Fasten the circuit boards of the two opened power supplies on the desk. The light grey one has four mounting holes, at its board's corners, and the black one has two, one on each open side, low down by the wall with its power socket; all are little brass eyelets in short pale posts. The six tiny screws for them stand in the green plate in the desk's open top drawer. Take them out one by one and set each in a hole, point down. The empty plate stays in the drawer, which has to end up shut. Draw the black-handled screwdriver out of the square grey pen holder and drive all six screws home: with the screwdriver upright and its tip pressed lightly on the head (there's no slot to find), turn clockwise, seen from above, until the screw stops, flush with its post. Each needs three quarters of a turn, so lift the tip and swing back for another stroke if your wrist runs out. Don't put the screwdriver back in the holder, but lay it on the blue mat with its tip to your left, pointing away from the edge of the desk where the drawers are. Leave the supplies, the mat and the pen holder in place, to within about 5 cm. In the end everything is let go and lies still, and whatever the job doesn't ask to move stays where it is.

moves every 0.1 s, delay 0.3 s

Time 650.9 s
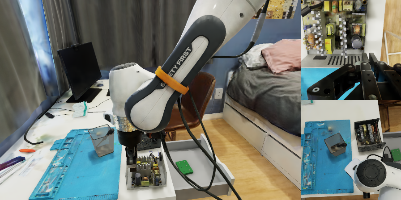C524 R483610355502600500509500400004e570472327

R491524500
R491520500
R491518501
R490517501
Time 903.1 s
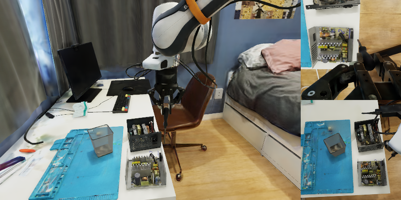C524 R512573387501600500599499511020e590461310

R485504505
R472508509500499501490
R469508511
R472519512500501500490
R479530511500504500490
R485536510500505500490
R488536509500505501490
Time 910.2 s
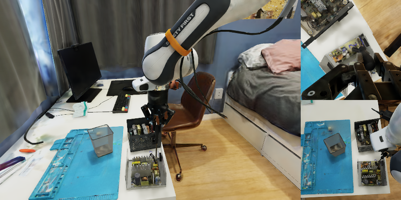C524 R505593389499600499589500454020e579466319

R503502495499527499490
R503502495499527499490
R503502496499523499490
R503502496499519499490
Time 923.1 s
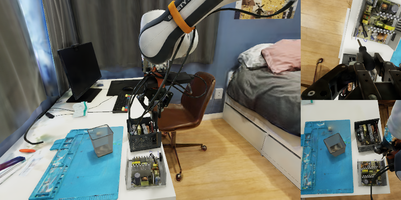C524 R503579387501600500405501468020e583463314

R493521505500503502490
R493515505500503502490
R492513504500504502490
R492513503500505502490
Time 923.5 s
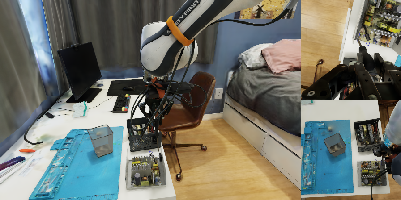C524 R503586387502600500405501468020e581464316

R492514502500505502490
R492513502500504502490
R492512503500505502490
R492512503500506502490
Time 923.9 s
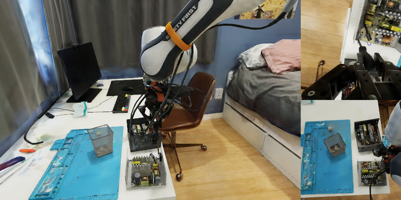C524 R503589387502600500404502471020e579465317

R492510503500505502490
R492509503500504502490
R492507502500503502490
R492506502
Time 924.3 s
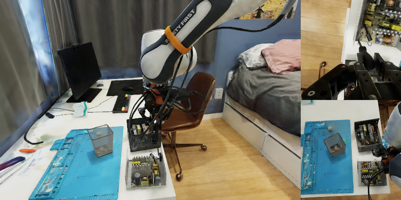C524 R503591387502600500403502475020e579465317

R493506502
R493506502
R494505502
R496504502
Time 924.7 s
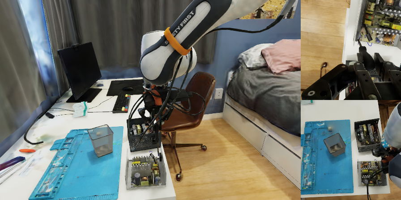C524 R503591388502600500403502477020e578465318

R497502502
R498500502
R498498501
R498498501
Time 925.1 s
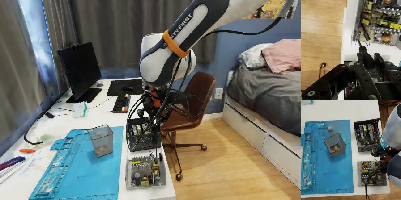C524 R502593388500600500403500478020e577466318

R499498501
hold
hold
hold
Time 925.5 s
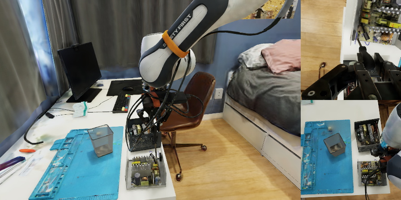C524 R501593388500600500402500478020e577466318

hold
R501501499
R501502499499502500490
R501502499
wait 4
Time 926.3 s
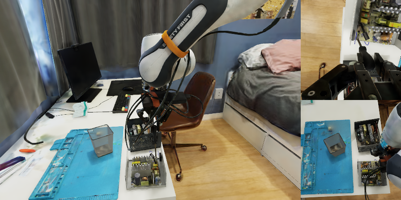C524 R501593388500600500402500479020e577466319

R501500499500502500490
R501501499500503500490
hold
hold
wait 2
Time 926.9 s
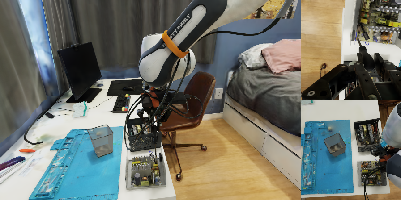C524 R501593388500600500402500481020e577466319

R501501499500501500490
R501502499500502500490
R501502499
hold
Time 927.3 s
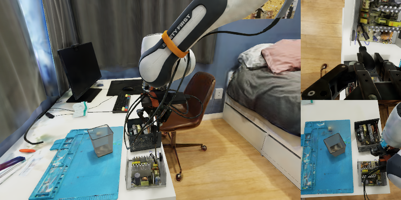C524 R501593388500600500402500482020e577466319

hold
hold
hold
hold
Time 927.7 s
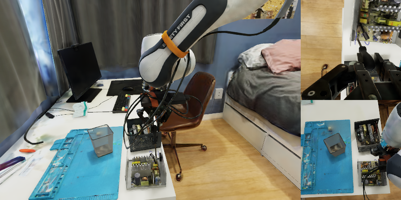C524 R501593388500600500401500483020e577466319

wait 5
R501502500501503500490
R501502500501507500490
R501502499501512500490
R501502499501516500490
R502502499501520500490
R502502498500523500490
R503502498500525499490
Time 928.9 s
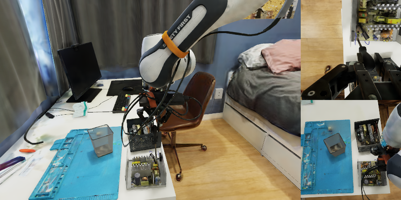C524 R501594388499600500400499492020e577466319

R503502497500526499490
R503502497500526499490
R504502497500526499490
R504502497500527499490
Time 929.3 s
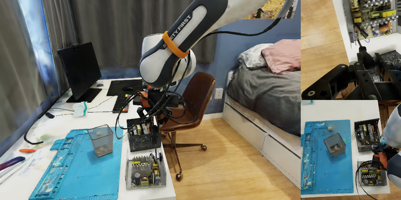C524 R501594388499600500401499516020e577466318

R504503497500527499490
R504503497500527499490
R504503497500526499490
R504503497500526499490
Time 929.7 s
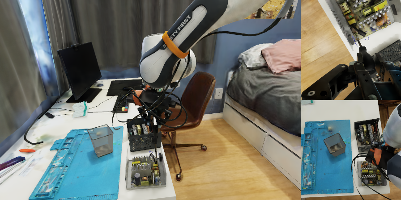C524 R501593389499600501410499543020e577466318

R504503497500526499490
R504503497500526499490
R504503497500526499490
R504503497500522499490
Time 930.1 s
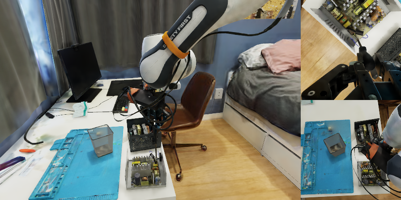C524 R501593389499600501425498566020e577466318

R504503497500519499490
R504503496500512499490
R504503496500506499490
R504503496
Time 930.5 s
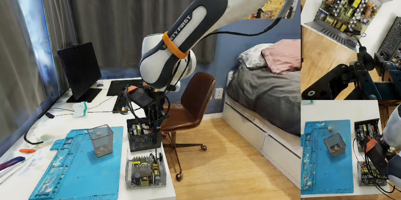C524 R502593389499600502444498583020e577466318

R503503496
R503503496
R503503496
R503503496
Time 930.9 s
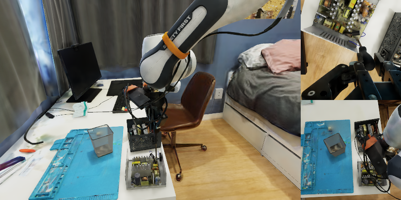C524 R502594389499600502451498587020e577466318

R503503496
R503500496
R503498496
R503493496
R503488496
R503473496
R503458496
R503440497500491498490
R502426499500483499490
R502423504500476499490
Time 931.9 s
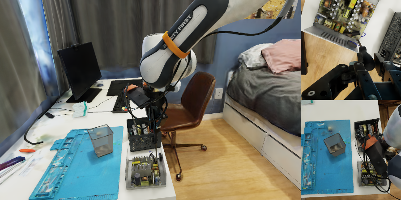C524 R502592389499600501451498587020e578465317

R503426508500473499490
R507449523501472499490
R510470534501474498490
R512487539501478498490
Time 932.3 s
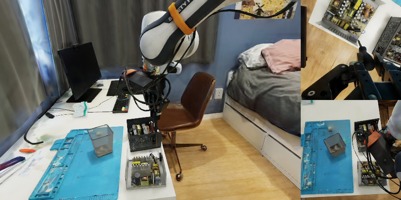C524 R502576388499600500440499580020e584463314

R510496538500481497490
R506498534500484497490
R502497529499486498490
R500495525499488498490
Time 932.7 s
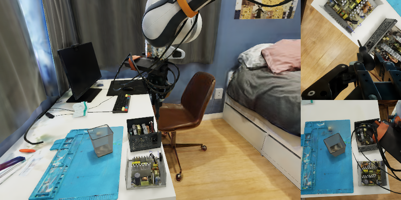C524 R504568393498600501425498567020e587462313

R500493521499490499490
R499492518499492499490
R499492516499492500490
R500492516499492500490
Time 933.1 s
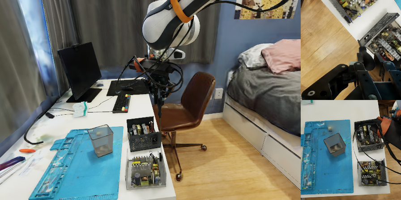C524 R506570402500600501417499556020e583464316

R500492516499493500490
R500491515499494500490
R499491512499471499490
R498490509499448499490
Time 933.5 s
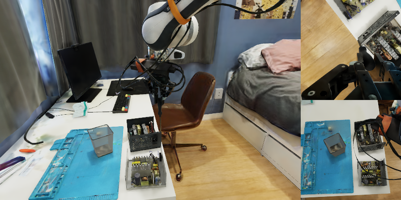C524 R507571405500600501415499552020e582464318

R498490507499435499490
R498489506499447500490
R498489506499443500490
R498489506499435499490
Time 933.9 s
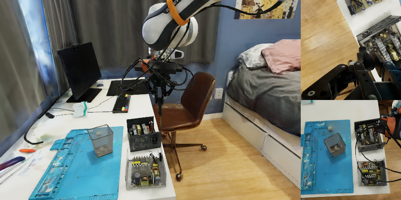C524 R507571406500600501406499534020e581465319

R497489505499429499490
R498489506499444499490
R498489506499441500490
R498489506500434500490
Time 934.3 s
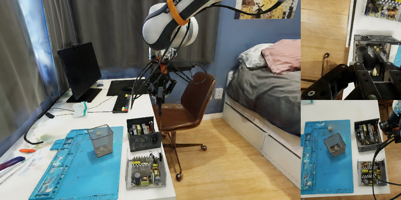C524 R507571406500600501406500467020e581465320

R498489506500428500490
R498489506500444500490
R498489507500441500490
R498489507500434499490
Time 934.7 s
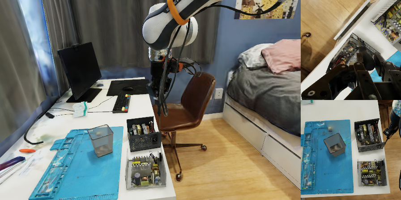C524 R507571406500600500442500419020e581465320

R498489507500428499490
R498489507500444499490
R499489508500441499490
R499488509501434499490
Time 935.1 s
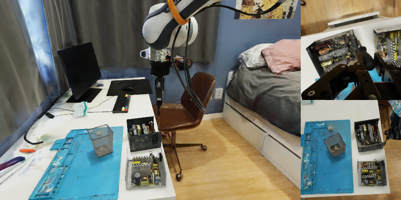C524 R507572406499600500491500400020e582465320

R499488509501427499490
R500488509501444499490
R500488509501441499490
R500488509501434499490
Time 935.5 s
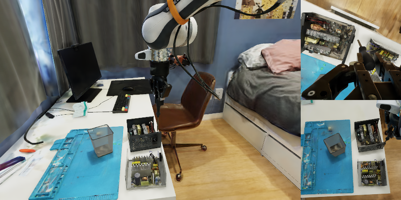C524 R507572405499600499558500418020e582465321

R500488509501427499490
R500488510501443499490
R500489510501464499490
R500489510501481499490
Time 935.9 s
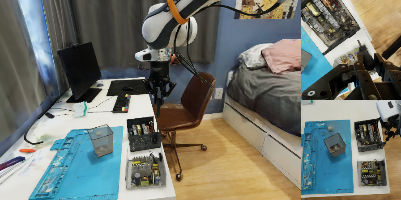C524 R507572405499600499594501466020e582465321

R500489509501490499490
R500489509501493499490
R500488509501495499490
R500488509501495499490
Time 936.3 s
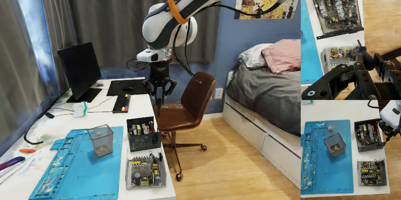C524 R507572406499600499600501501020e582465322

R500490508501497499490
R499494505
R499498502
hold
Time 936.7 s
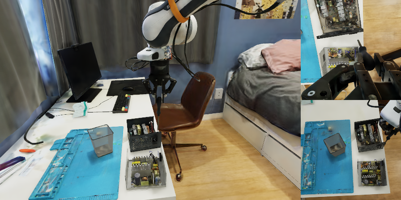C524 R507570407499600499600501505020e582465322

hold
hold
hold
hold
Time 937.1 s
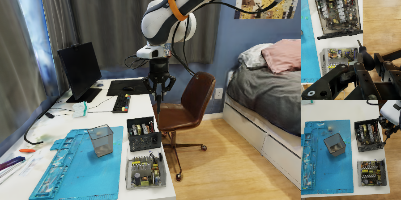C524 R507569408500600500600500506020e582466322

hold
R501501515499502499490
R502502529497503499490
R501503530497503499490
R500513527497504500490
R497522520498504500490
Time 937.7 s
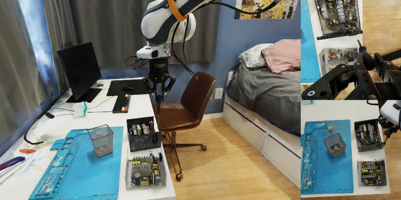C524 R507569409500600499600500505020e582466323

R496532511498505500490
R495537505499506500490
R494530504500505501490
R494527503501506502490
